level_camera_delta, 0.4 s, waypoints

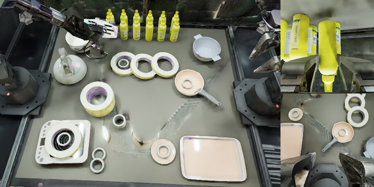R 340 462 351, -51 86 0, 0 0 100, 42. L -124 642 700, 23 57 79, -96 1 28, 29. Camera 730, 1 88 48, 100 -2 0

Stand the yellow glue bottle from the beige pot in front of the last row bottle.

R500500500500500500501 L497503500499500501490
